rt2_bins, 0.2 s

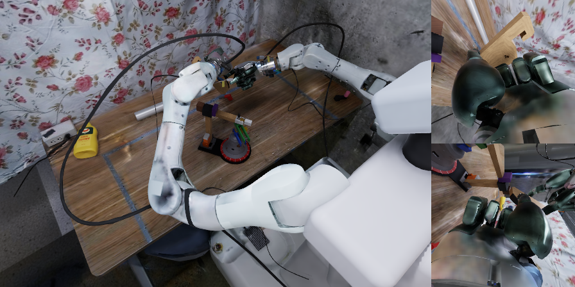R 572 -45 294, -5 99 12, -80 -12 60, 30, tips 42 -137 243, 42 -178 244, 37 -138 147, 59 -137 142, 72 -143 123. L 594 11 340, 64 -1 -77, 32 -91 28, 62, tips -39 137 233, -39 214 231, -9 153 138, 12 156 132, 27 165 118. Camera -57 482 1002, 47 -35 -81, -59 -80 0

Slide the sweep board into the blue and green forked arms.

0 128 137 129 128 128 128 170 128 128 128 128 128 128 128 128 128 128 128 128 128 128 128 128 128 128 128 128 128 205 128 128 128 128 128 128 128 128 128 128 128 128 128 128 128
